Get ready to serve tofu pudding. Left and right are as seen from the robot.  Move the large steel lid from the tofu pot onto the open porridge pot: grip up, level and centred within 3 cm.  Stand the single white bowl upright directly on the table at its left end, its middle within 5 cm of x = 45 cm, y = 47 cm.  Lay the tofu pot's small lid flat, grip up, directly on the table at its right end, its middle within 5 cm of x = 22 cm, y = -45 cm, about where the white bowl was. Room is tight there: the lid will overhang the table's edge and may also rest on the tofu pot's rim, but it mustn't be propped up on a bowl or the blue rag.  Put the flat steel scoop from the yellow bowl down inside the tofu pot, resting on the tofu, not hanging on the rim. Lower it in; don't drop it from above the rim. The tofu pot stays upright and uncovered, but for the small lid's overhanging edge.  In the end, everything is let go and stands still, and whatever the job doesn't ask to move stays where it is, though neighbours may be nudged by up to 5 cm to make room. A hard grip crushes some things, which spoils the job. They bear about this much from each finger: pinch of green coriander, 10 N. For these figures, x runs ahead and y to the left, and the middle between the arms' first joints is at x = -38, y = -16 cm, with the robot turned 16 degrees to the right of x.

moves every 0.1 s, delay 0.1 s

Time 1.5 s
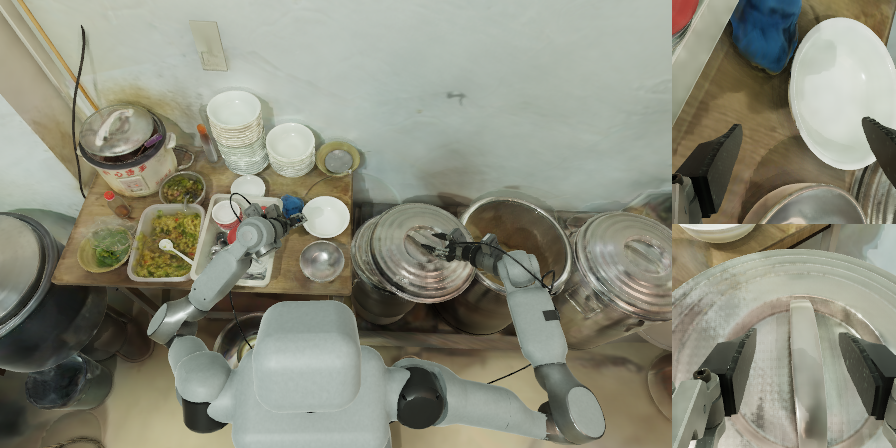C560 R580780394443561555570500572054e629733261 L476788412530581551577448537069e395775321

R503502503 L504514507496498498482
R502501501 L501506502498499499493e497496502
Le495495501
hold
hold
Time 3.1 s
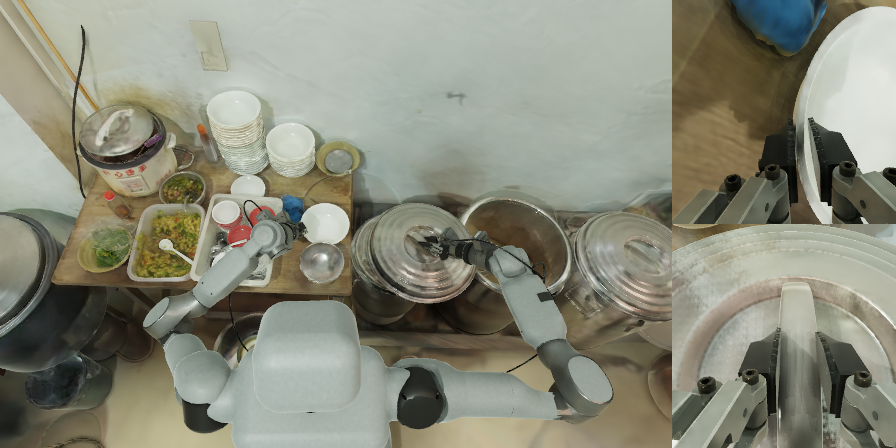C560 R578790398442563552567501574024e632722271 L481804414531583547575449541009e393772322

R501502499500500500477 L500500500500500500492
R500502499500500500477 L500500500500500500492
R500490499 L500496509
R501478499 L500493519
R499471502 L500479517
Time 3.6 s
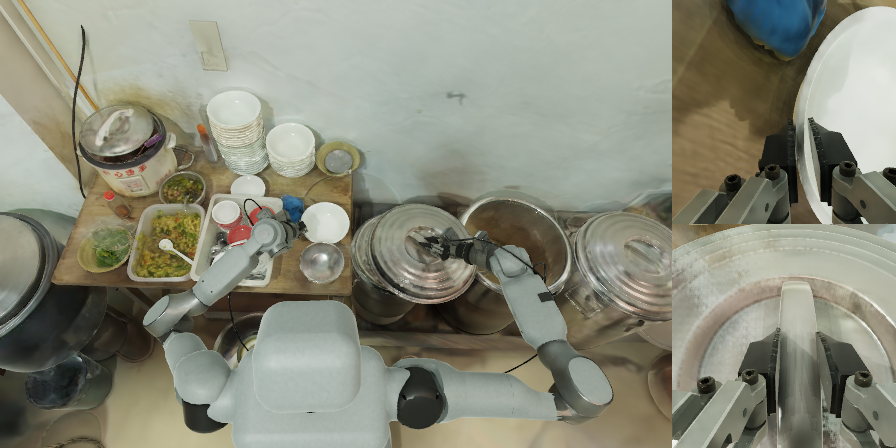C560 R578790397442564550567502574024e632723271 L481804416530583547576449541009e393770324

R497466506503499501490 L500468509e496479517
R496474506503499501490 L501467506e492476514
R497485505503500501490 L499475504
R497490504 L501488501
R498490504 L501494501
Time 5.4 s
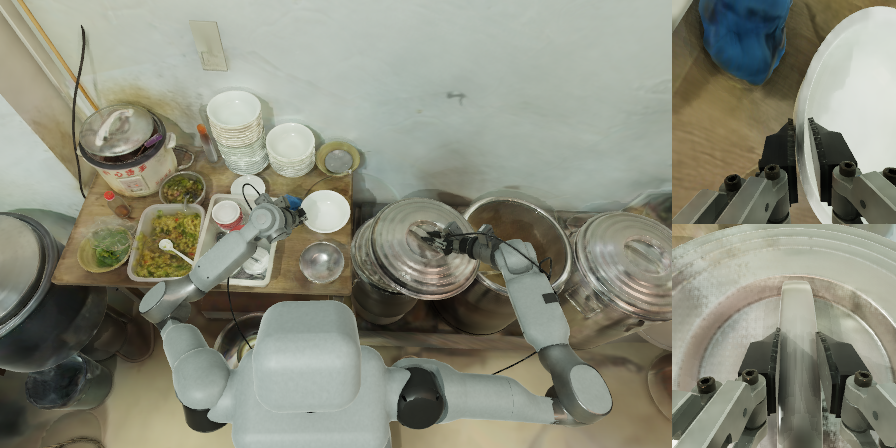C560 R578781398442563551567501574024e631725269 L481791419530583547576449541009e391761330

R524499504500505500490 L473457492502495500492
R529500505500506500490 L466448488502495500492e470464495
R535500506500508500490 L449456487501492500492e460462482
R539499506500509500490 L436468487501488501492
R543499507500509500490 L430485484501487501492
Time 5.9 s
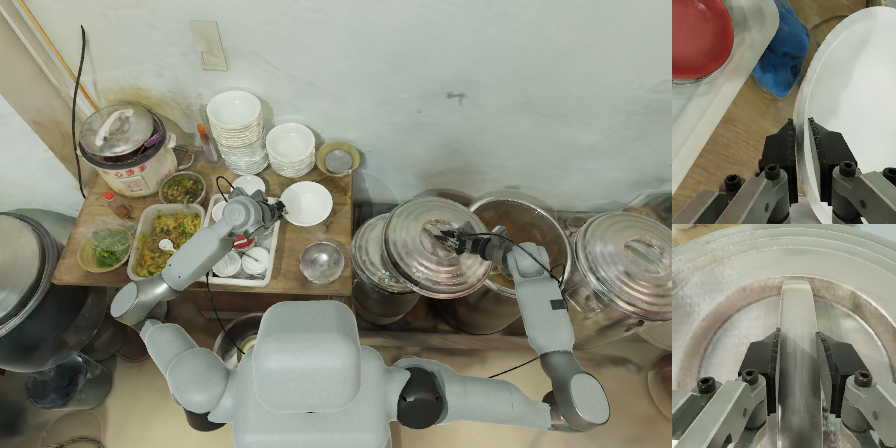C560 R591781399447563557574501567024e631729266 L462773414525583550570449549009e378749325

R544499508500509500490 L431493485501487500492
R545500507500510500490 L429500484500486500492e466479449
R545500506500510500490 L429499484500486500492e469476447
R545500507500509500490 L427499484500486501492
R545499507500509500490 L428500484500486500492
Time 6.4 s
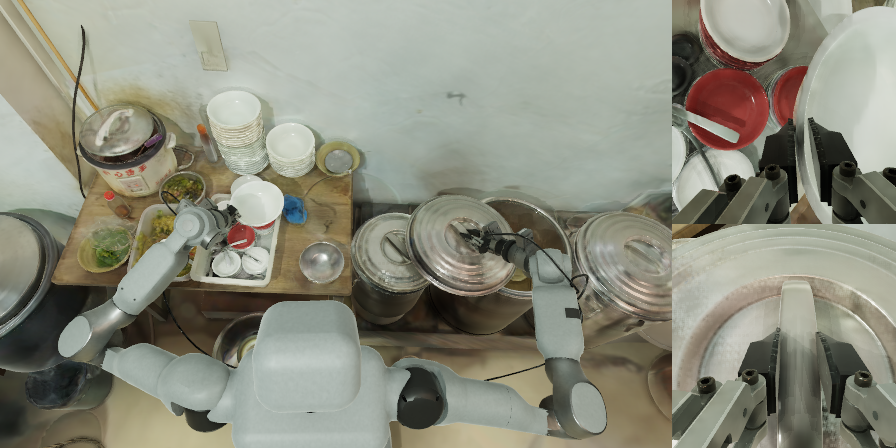C560 R611781402456563564583501556024e630732263 L430770408514583555558449563009e362740305

R545499507500510500490 L427500485500486500492
R544498507500510500490 L426500486499486501492
R544499507500509500490 L424500489499486501492e493476461
R545499507500509500490e502489507 L424500491500486500492
R545500507499509500490 L423502491499487500492
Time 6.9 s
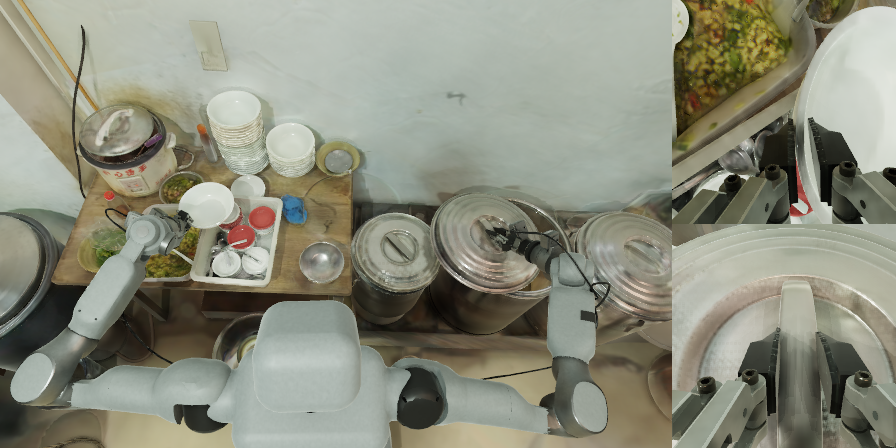C560 R635780404468563571591501540024e630731264 L390769402499582557539448576009e353726280

R545502505499510500490 L422502492499487501492
R545503505499510500490 L422502495499487500492
R543504505499509500490 L423503495499487500492
R537506505499507499490 L423503498500487500492
R532510504499506499490 L422503500500488500492
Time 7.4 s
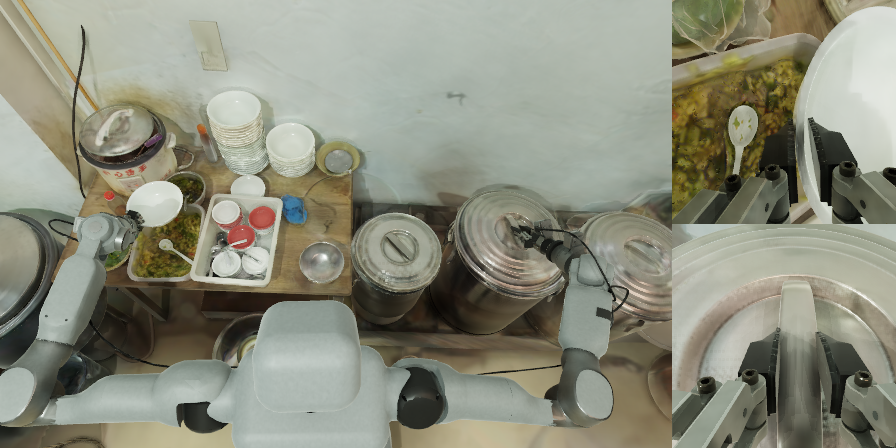C560 R656780407479562575597502525024e631726268 L352769402487583555522449583009e352718271

R519518501499504499490 L422504503499488500492
R510524498 L423502505500488500492
R502522497 L424500507501489499492
R502517498 L423501505500489499492e507543541
R501512499 L424503506501488499492e511540550
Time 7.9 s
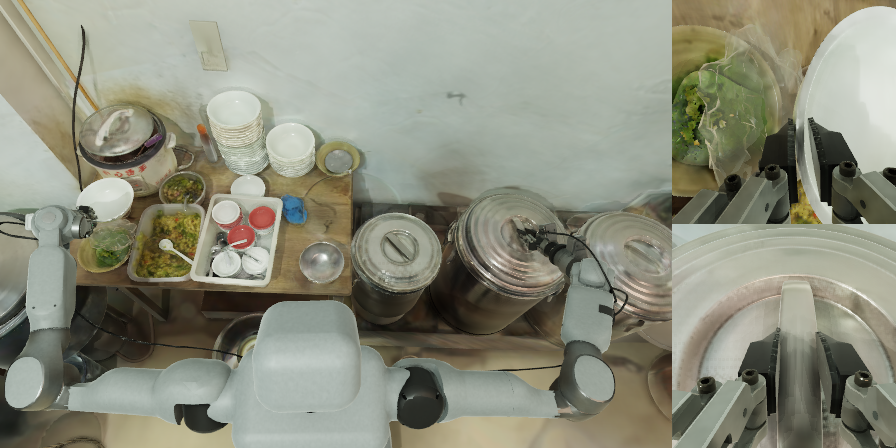C560 R663787408483562576598501521024e632721272 L314771405476583550508450586009e354726281

R501511498 L428507508502488497492
R502508498 L439518508501490497492
R502506497 L451530511501491497492
R502504498 L471534508500495498492
R502504498 L486530505500497498492
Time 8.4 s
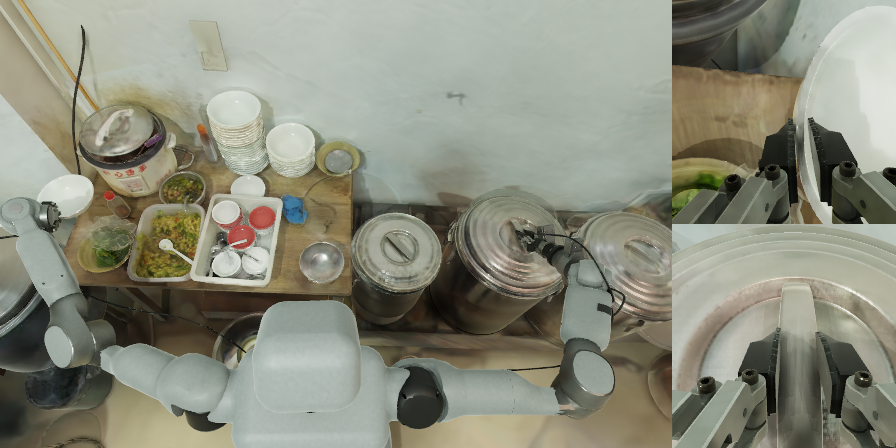C560 R662789408483563576598501521024e632719274 L284779412469582547494449586009e360736304

R501503498 L493516500
R501504498 L498507499
R501503499
R501502499 L500502499
L501502499
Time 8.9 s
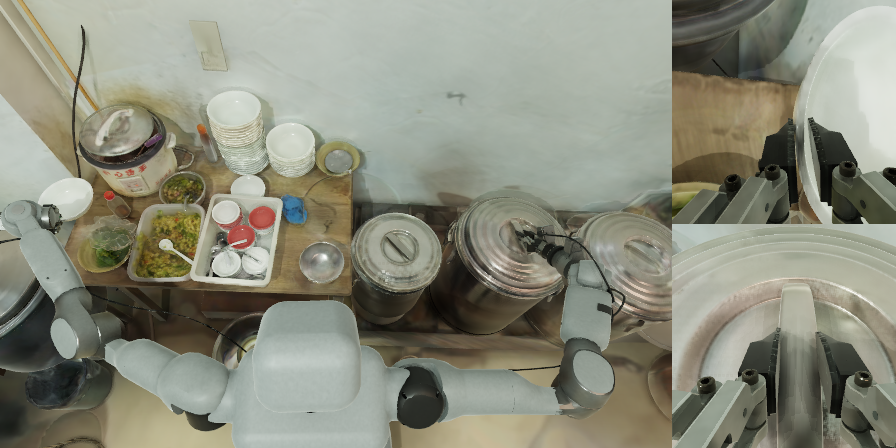C560 R663790408483563576598501521024e632719274 L281784413469583547491449585009e362736308

L501502499
hold
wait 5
R500500500500500500528 L499511500
R500500500500500500528 L499522501499500499492
R500500500500500500523 L499535499
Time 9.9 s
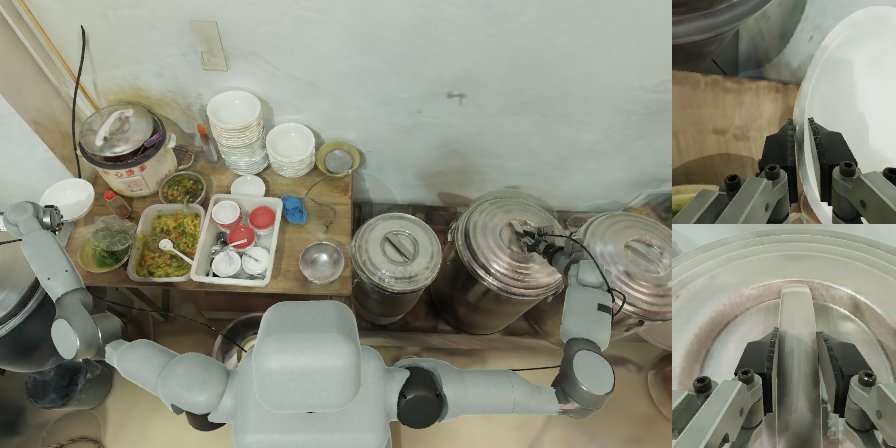C560 R663790407483563576598501521035e632720274 L281786413469583547491449585009e362737308

R499500500500500500507 L499541500
R498487498 L499537497
R496474496 L499530496
R481457497502498501500 L499520498
R467451496502495501500 L499515498
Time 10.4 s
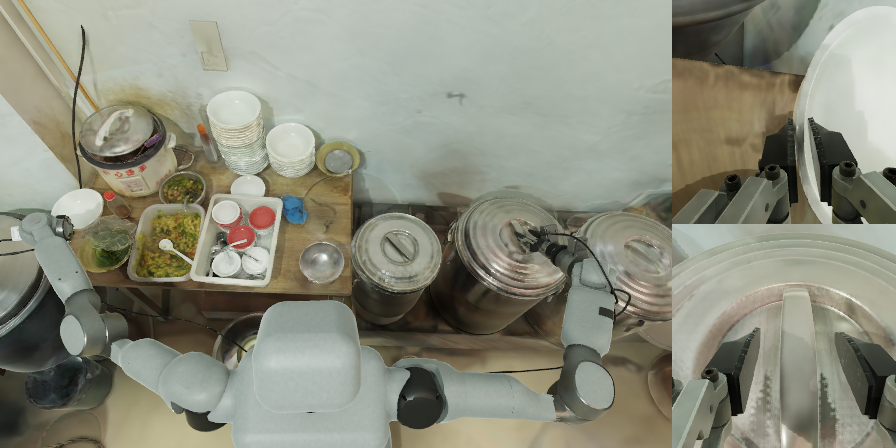C560 R662784405484565574598501521050e631724269 L281802413470583546491449586009e364741309

R447465496503491501500 L499508499499500500525
R434483494502489500500 L499504499499500500525
R427498490500488500500 L500501499500500500520
R426499490500487500500 L500501499499500500506
R428500490500487500500 L504490493
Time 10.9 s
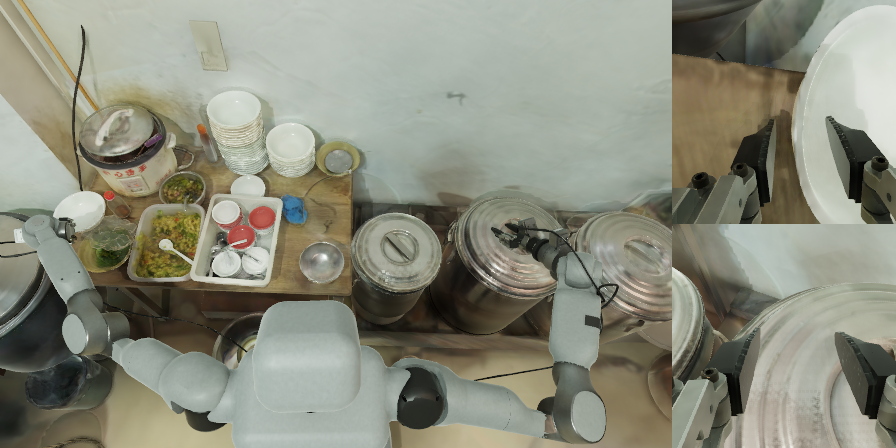C560 R634773403471563572593501536050e629734261 L281804413470584546491450586032e364741309

R429501489500487500500 L508479487
R429502488500487500500e501494496 L513464480
R428503488499488500500e502490499 L519456475
R429504488499488499500 L521454475
R428503488500487499500 L522457475
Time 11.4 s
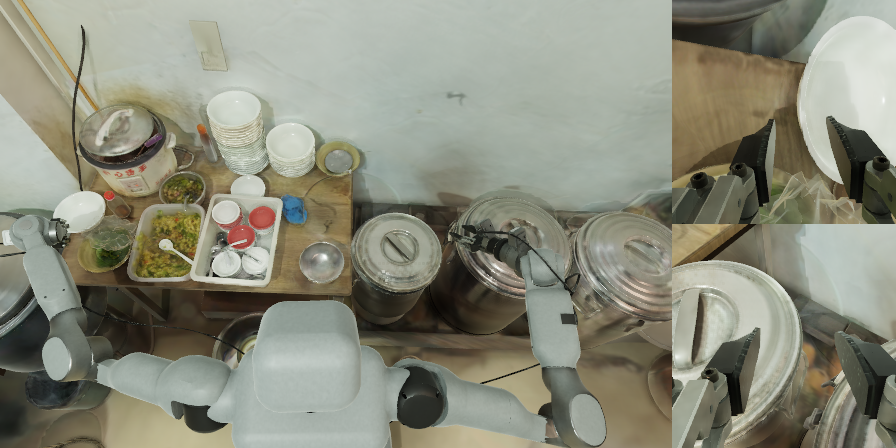C560 R599773399457563565584501555050e629733259 L286789403471584545489450586032e358739294

R430515489499487500500 L518469481
R432524491499488500500 L512478486
R448538493499491499500 L507492493
R461546496498493499500 L501498497
R476541496497496500500
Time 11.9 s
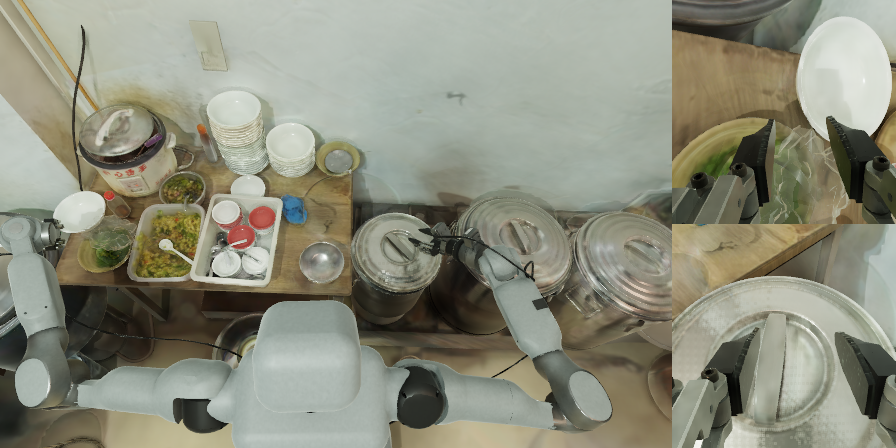C560 R568782399445562556572500570050e631726267 L292777396470584545491450586032e354732281

R485532497498497499500 Le501508501
R494518498 Le501508501
R499509497
R501504499
R501503499
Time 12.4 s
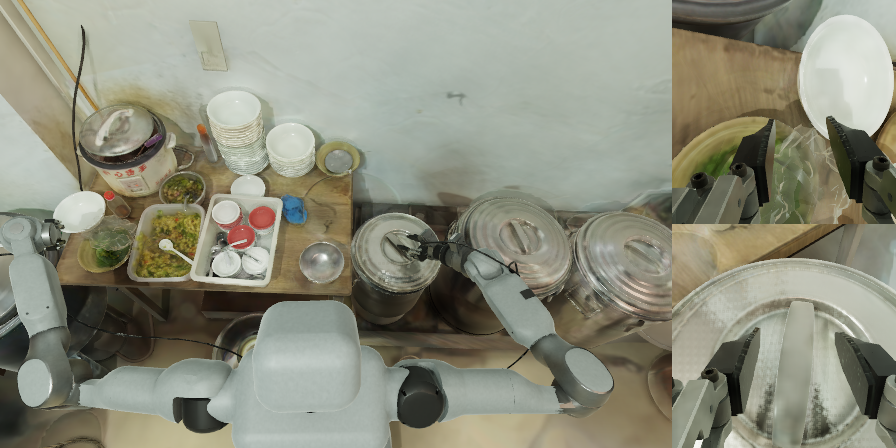C560 R562791399444563553569501572050e632719275 L293777396470584545491450586032e354733281

R500503499
R500503499
R500502499
hold
hold
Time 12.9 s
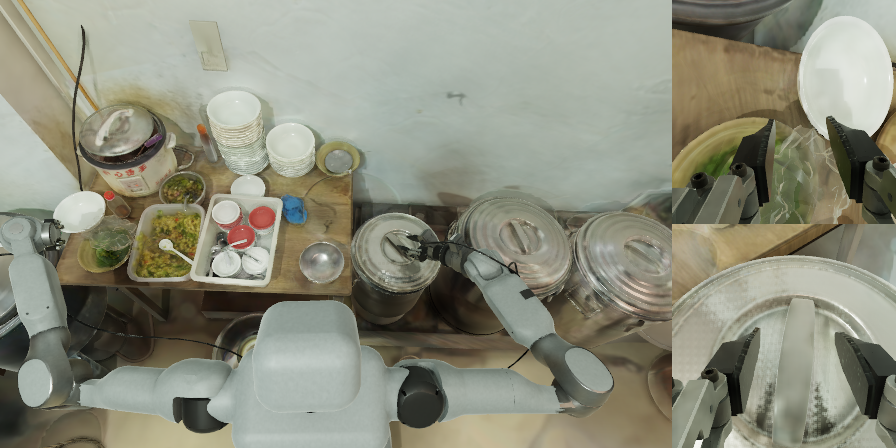C560 R562792398444563553569501572050e632718275 L292777396470584545491450586032e354734281

hold
R498511503500503500500
R495521506500506500500
R491526503499505500492
R491524502499505500492
R495515500499502500460
R497506497499500500460
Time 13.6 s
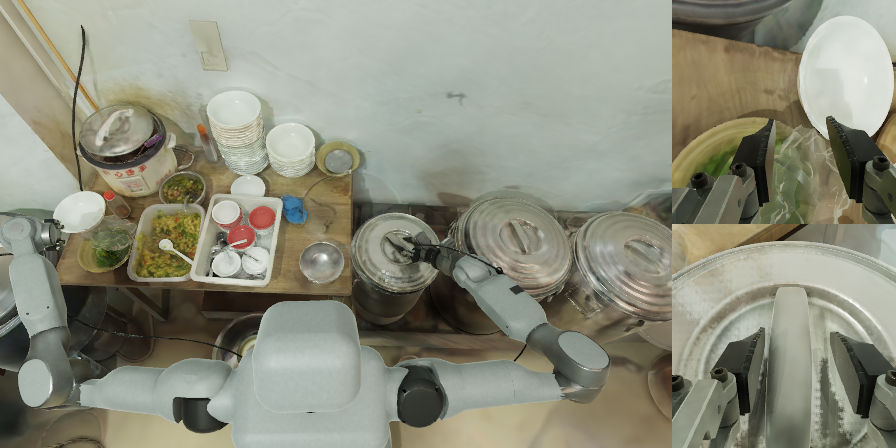C560 R560801402449563559576501565038e631714282 L292777396470584545491450586032e354734281

R500500500500500500469
R500499500500500500475
R500499500500500500475
R500499500500500500475
R500492500
R500484500
R498480502
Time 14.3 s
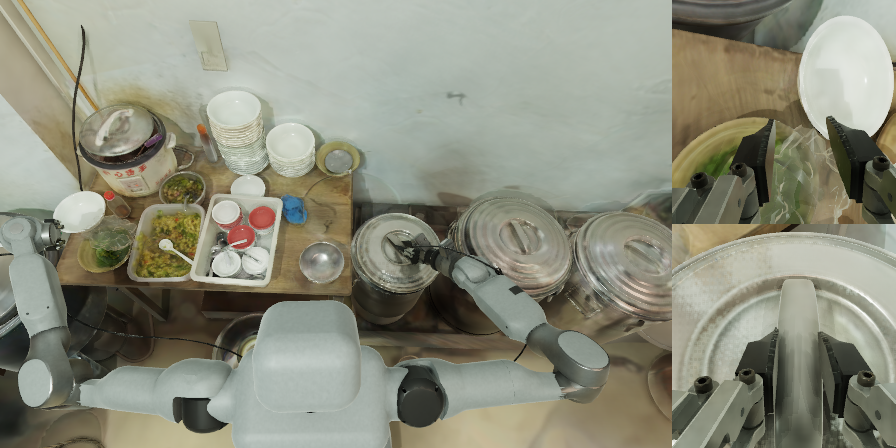C560 R561801401449564557576501565026e631714281 L292777396470584545491450586032e354734281

R497480503
R497484504
R497490504
R497494502
R498494502
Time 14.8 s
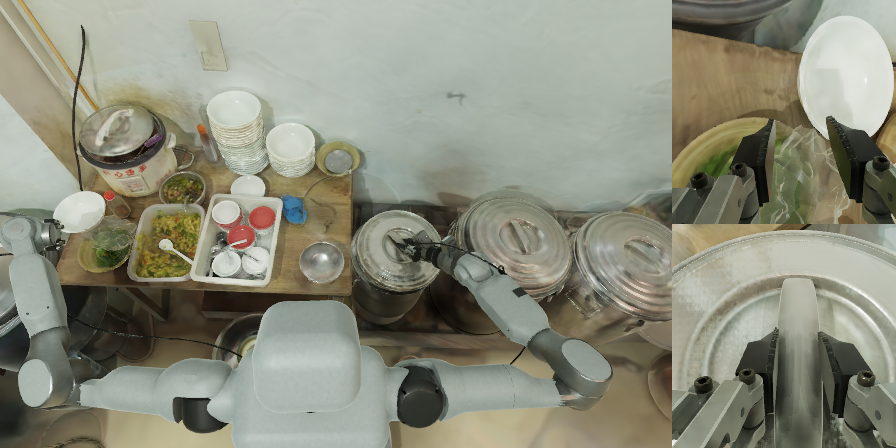C560 R560797400449564557576502565026e632716278 L292777396470584545491450586032e354734281

R498494503
R498494503
R498495502
R499497501
R500498501
hold
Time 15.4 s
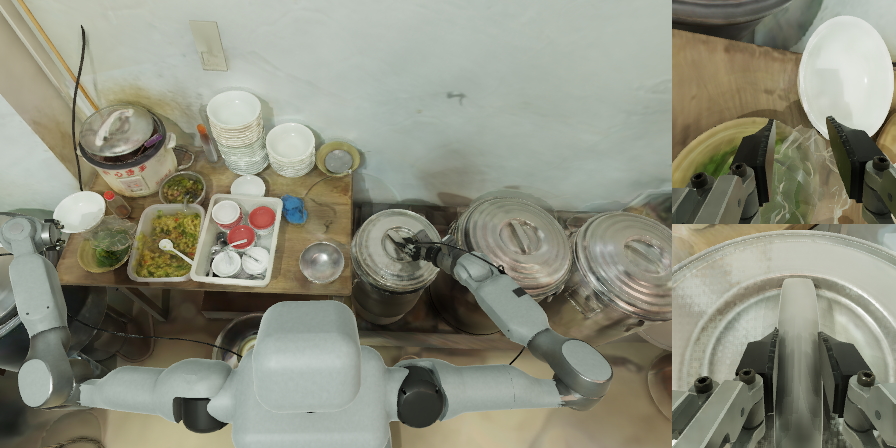C560 R560795401449564558576501565026e632716278 L292777396470584545491450586032e354734281

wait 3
R491500511500502500490
R482500521500504500490
R469504531499505499490
R463506539498506499490
R457505542498506499490
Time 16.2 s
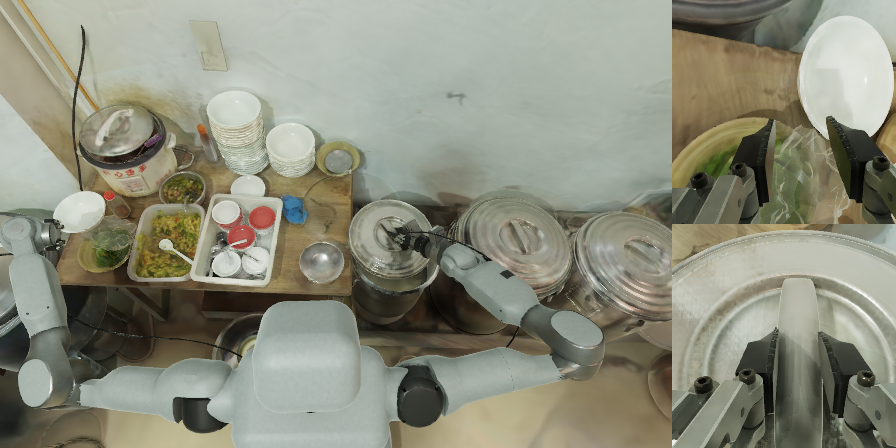C560 R552794413453563562581502559026e628707295 L292777396470584545491450586032e354734281

R457506542498507499490
R459508535499506499490
R461508530500505499490
R466510522499504499490
R468510517499503499490
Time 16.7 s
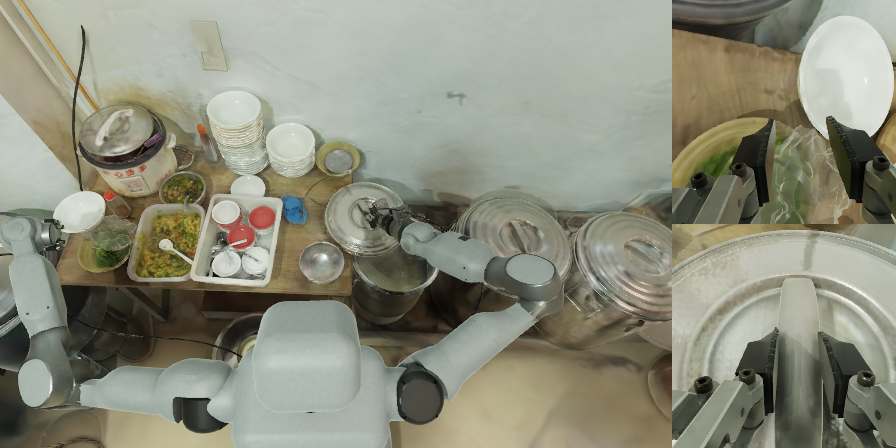C560 R531796432461564566587502550026e613700324 L292777396470584545491450586032e354734281

R472510515499503500490
R473511513499503500490
R485513508
R494514503
R502512501
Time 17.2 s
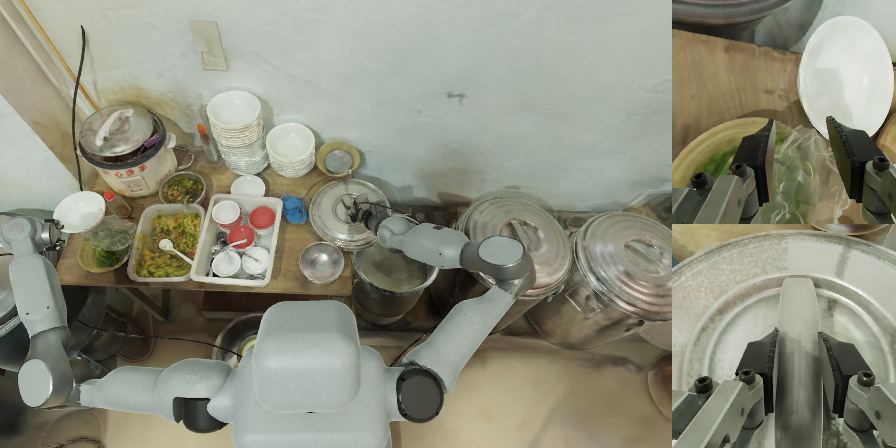C560 R519800439464565567589503546026e603702336 L292777396470584545491450586032e354734281

R501506500
R501503500
R501503499
R501503499
R501503499
R500503499
R500502499
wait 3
R501501500500500500521
R500501500500500500521
R500500500500500500517
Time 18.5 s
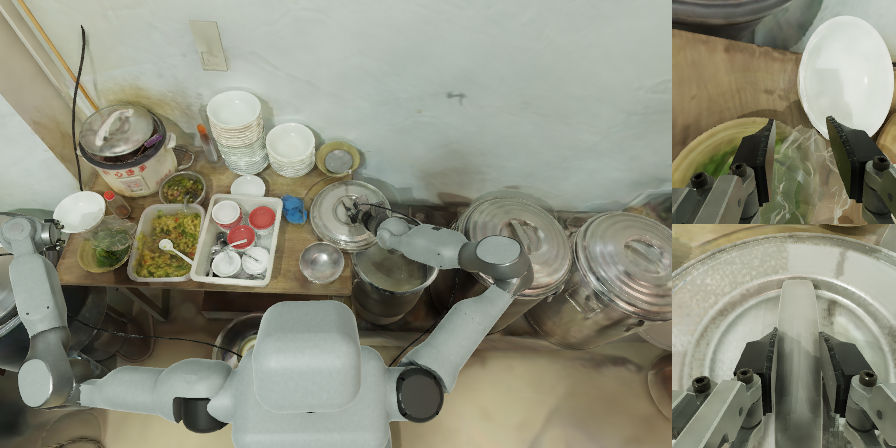C560 R520802439464565567589502546027e603704337 L292777396470584545491450586032e354734281

R501500500500500500505
R501485500
R500470500
R501449514497504498500
R502439525494507497500
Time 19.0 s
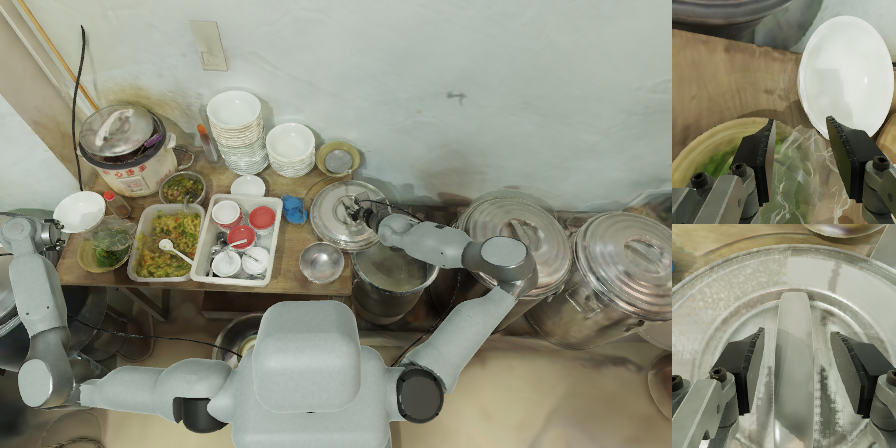C560 R521796439466567565590502544045e603700336 L292777396470584545491450586032e354734281

R499437540494509496500
R502448547492511495500
R498471542495508496500
R496488537499505498500
R499503517
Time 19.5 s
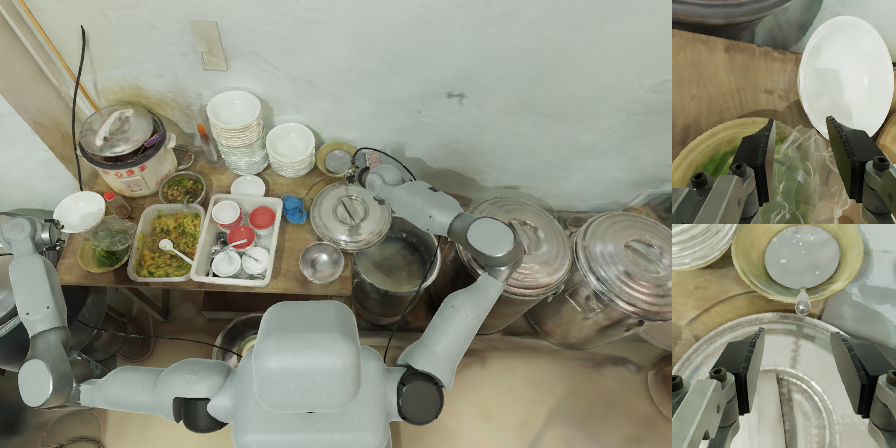C560 R521775456480577560595501531045e592689341 L292777396470584545491450586032e354734281

R500502506
hold
hold
hold
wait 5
R497509508500501500490
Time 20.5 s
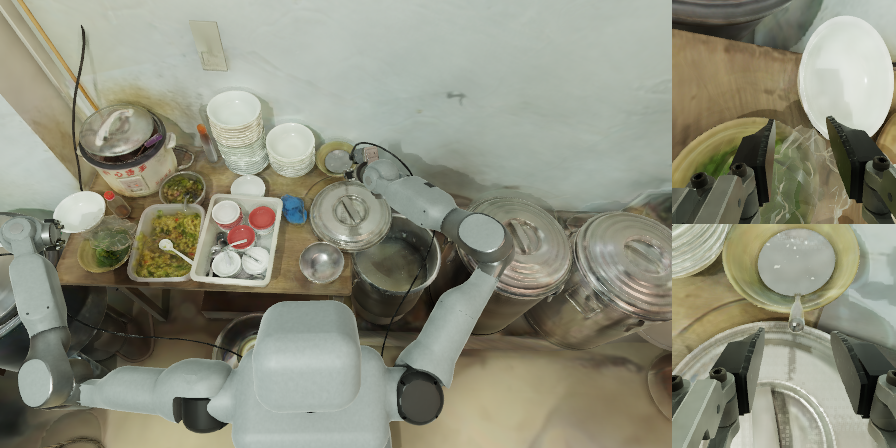C560 R521776459481578560596501529045e589690343 L292777396470584545491450586032e354734281

R494519517500502500490
R493523519500502500487
R495521519500503500491
R499511512500502500467
R501503504500501500470e495498502
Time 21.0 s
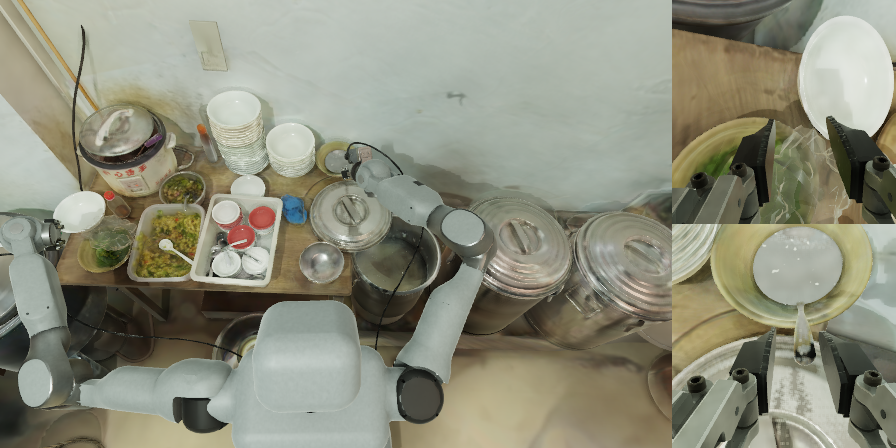C560 R518784466482578560596501527024e582695349 L292777396470584545491450586032e354734281

R502498502501500500482e498495499
R502498501501500500489
R502498501501500500489
R501498501501500500489
R501487500
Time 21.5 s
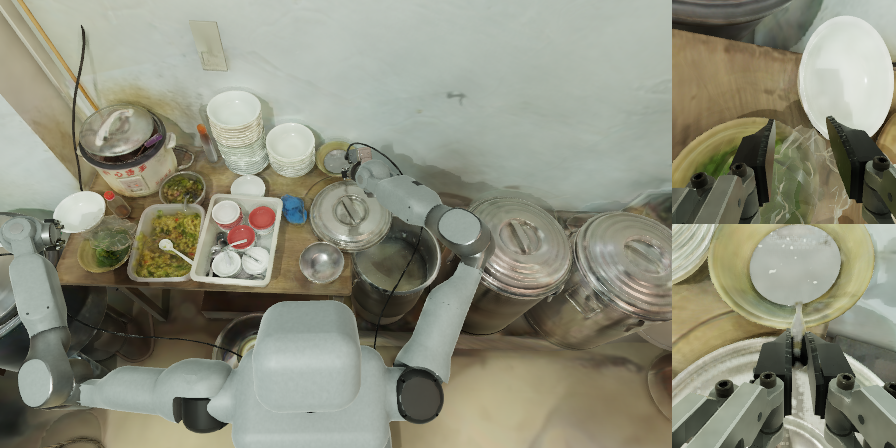C560 R518785467482578560596502526012e581694349 L292777396470584545491450586032e354734281

R502477498
R502467498
R500463497
R499468498e498478492
R499475499e496480494
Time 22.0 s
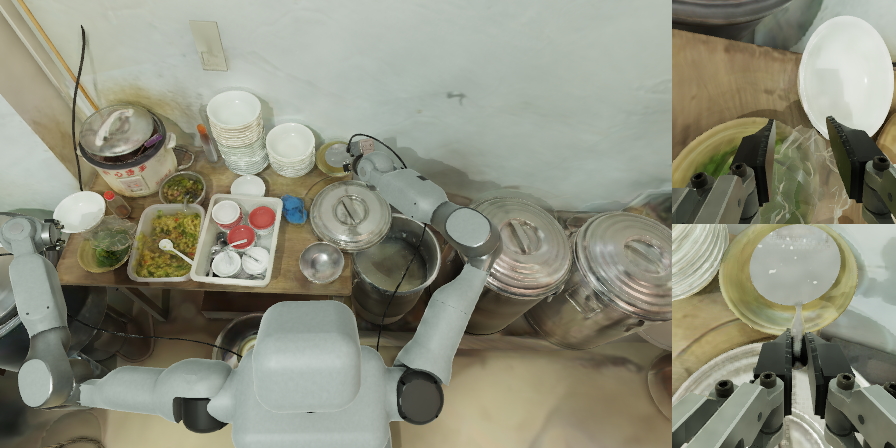C560 R518773466482578560596502526012e582689347 L292777396470584545491450586032e354734281

R501489499
R500498499
R500502499
hold
hold
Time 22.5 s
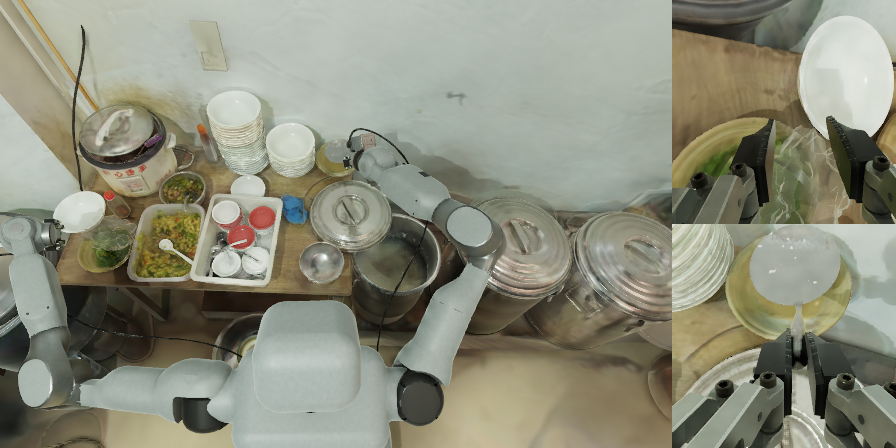C560 R519768465482578561596501526012e583684344 L292777396470584545491450586032e354734281

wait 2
R507499487499503500490
R514498475498506500490
R523496459497509500490
R528495448496512500490
R530495440496512500490
R530495437496512500490
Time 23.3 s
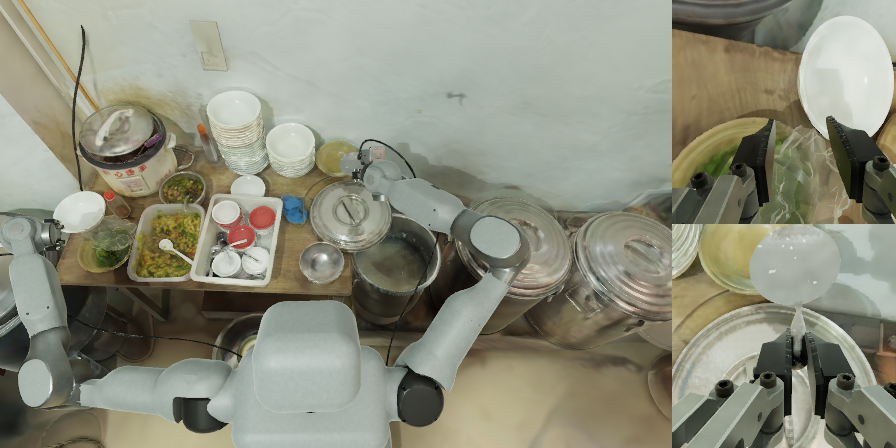C560 R529767447492580559600503509012e593680335 L292777396470584545491450586032e354734281

R531496436496513500490
R531496437496513499490
R531495436496512500490e536511467
R532495437496513500490e537518467
R529498438496513501490
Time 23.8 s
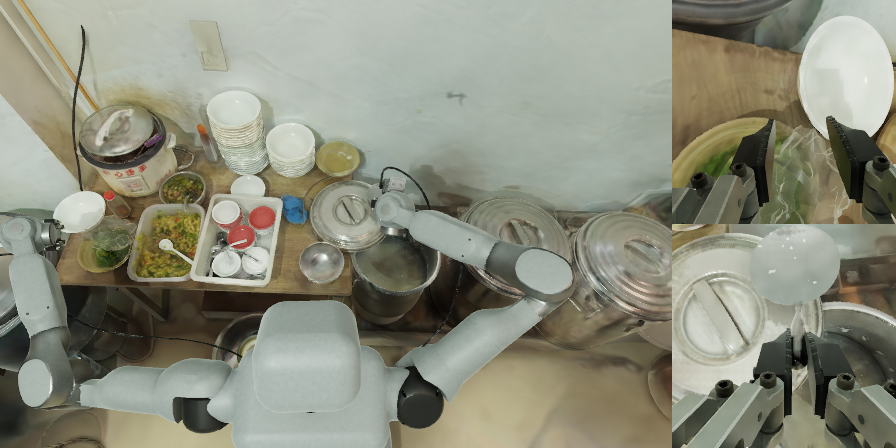C560 R547765415508585552598502482012e609679318 L292777396470584545491450586032e354734281

R527499439497512501490
R525521448497510500490
R520542457498507500490
R512560470498503499490e511527500
R505569482e503525512
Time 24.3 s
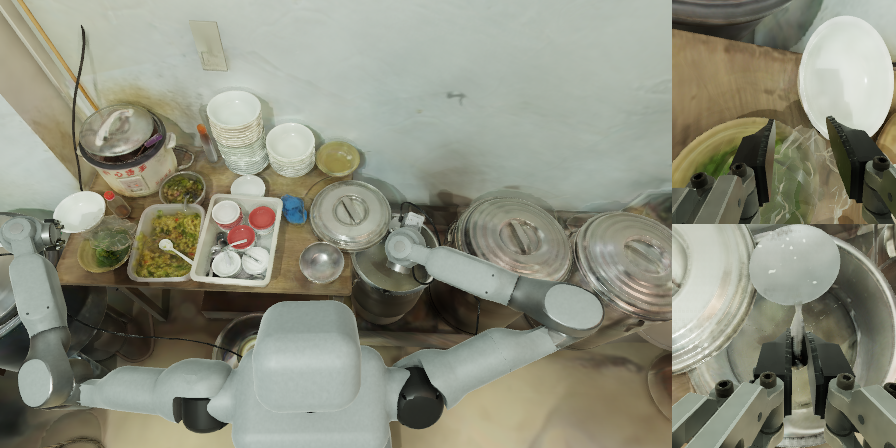C560 R558772391516587547593502464012e620687305 L292777396470584545491450586032e354734281

R501568488497499500490
R502562491497500500490
R502556496
R503556496
R503552497
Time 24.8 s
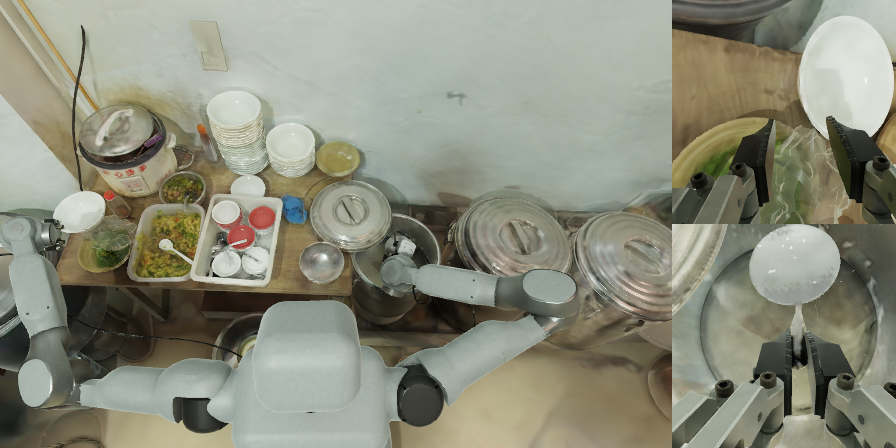C560 R559805387516587547593503464012e618697315 L292777396470584545491450586032e354734281

R502548497
R502536498
R503527498
R502521500
R502521498
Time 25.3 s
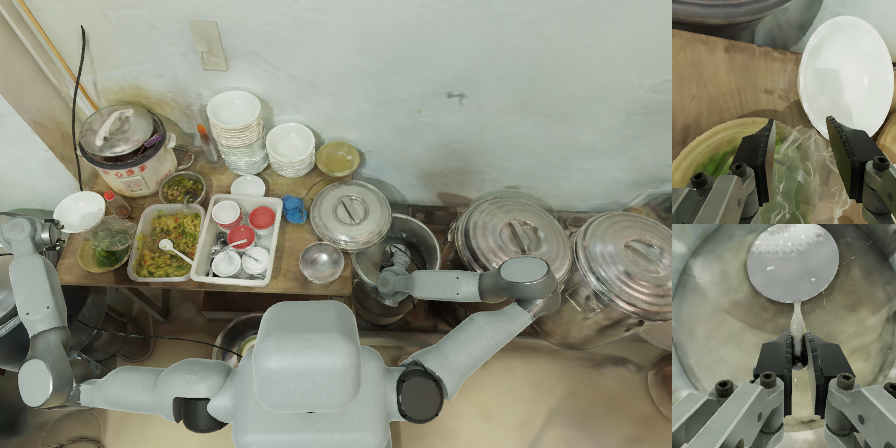C560 R559822387516587546593502464012e614703324 L292777396470584545491450586032e354734281

R502514497
R502506498
R502503499
R502502499e502504498
R502502499
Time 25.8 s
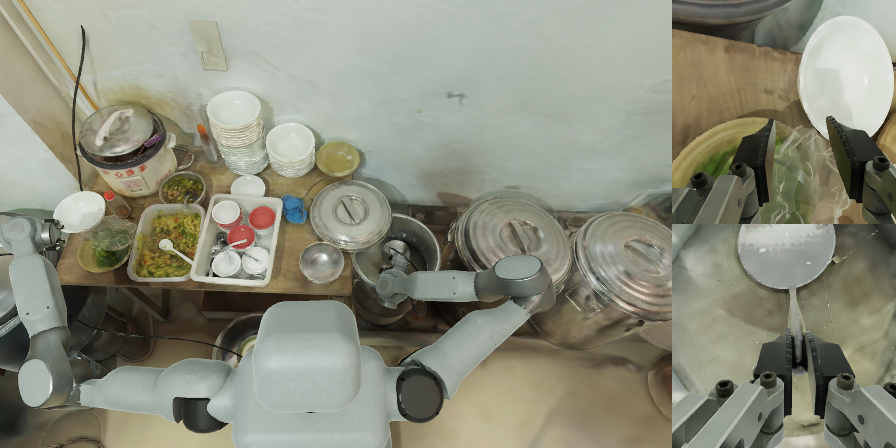C560 R559827386516587546593502464012e613705326 L292777396470584545491450586032e354734281

R501502499
R501502499
hold
hold
hold
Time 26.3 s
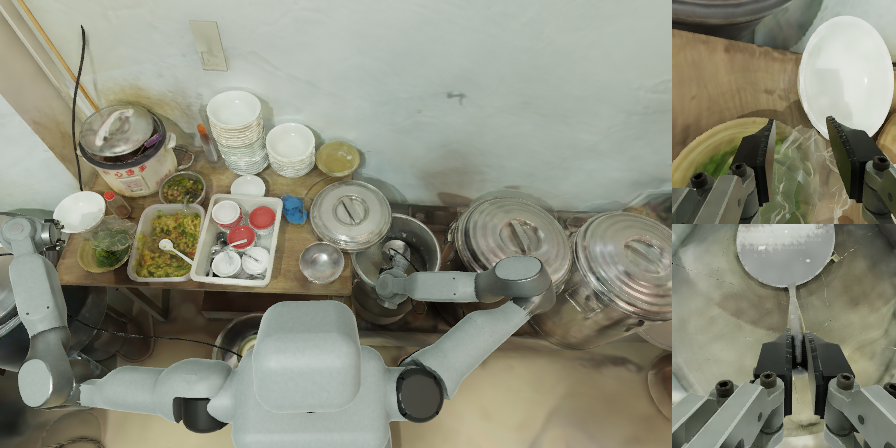C560 R559827386516587546593502464012e613706326 L292777396470584545491450586032e354734281

hold
R501500500500500500523
R500499500500500500523
R500499500500500500518
R499499501500500500505
R499484500
R499468499
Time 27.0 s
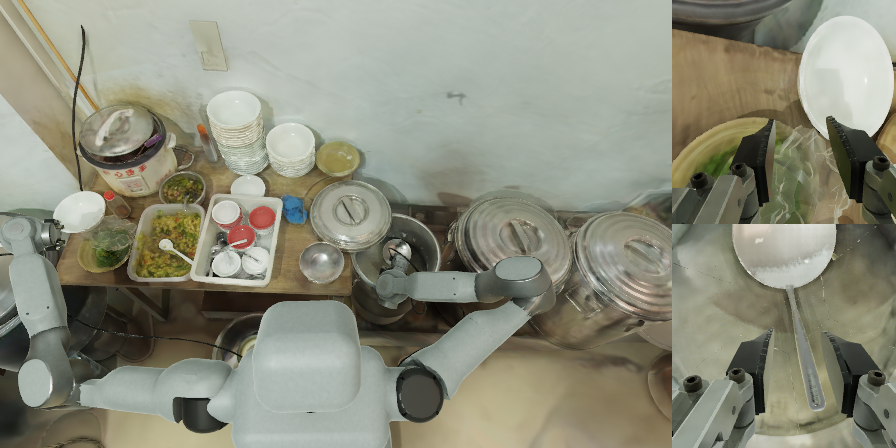C560 R560828386517588545593501464033e613706326 L292777396470584545491450586032e354734281

R496446499
R495433498
R493429500
R493432499
R495448500
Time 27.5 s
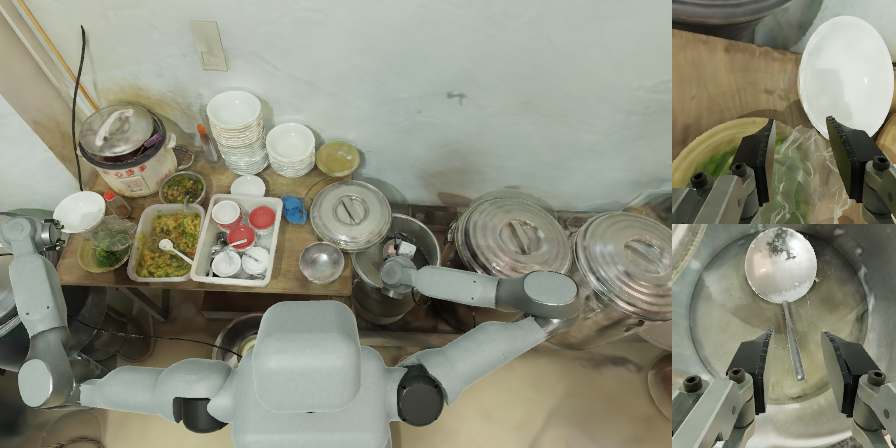C560 R560800383518588543593500463033e620697313 L292777396470584545491450586032e354734281

R495462502
R498481500
R498492502
hold
hold
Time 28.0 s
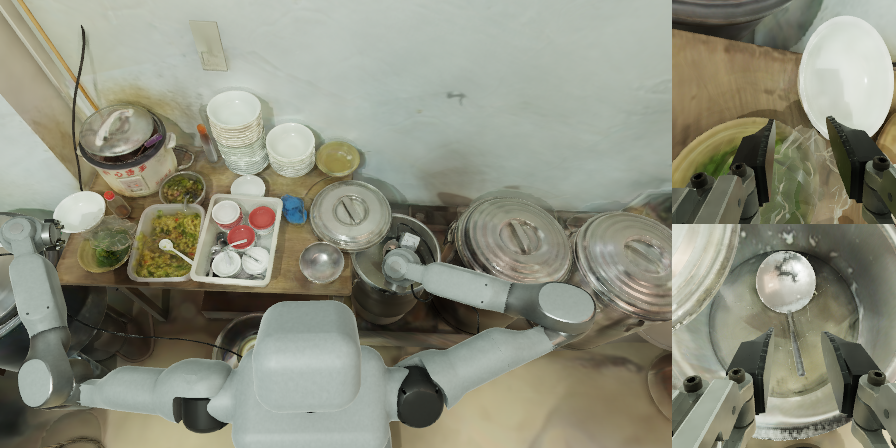C560 R559788383517588545593501463033e622694307 L292777396470584545491450586032e354734281

hold
hold
hold
hold
hold
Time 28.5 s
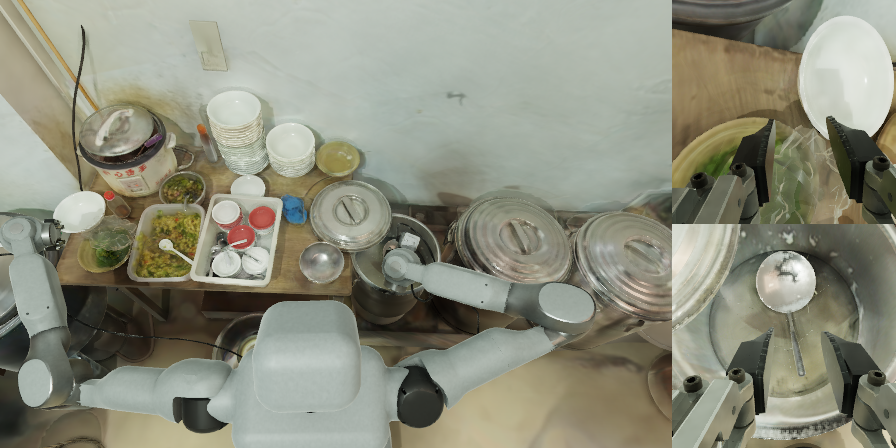C560 R559788383517588545593501463033e622694307 L292777396470584545491450586032e354734281

hold
hold
hold
hold
hold
